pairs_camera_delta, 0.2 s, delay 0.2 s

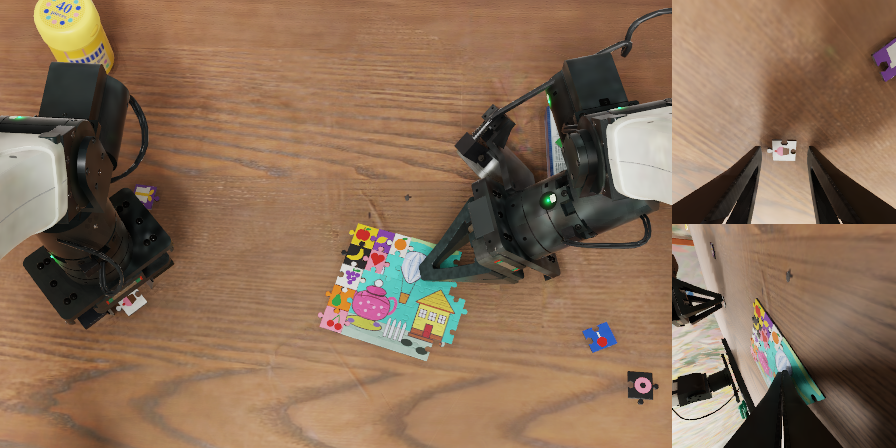R 85 36 894, -78 38 50, 61 25 76, 0. L -181 57 894, 5 40 91, 77 -59 22, 39. Camera 850, -5 -40 -92

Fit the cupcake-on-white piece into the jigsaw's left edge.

R: position x=+14 y=+18 z=+20 rotation rx=-1.7 ry=+5.9 rz=-2.0 | L: position x=-1 y=+8 z=+6 rotation rx=-1.7 ry=+0.0 rz=+0.2 grip=+1
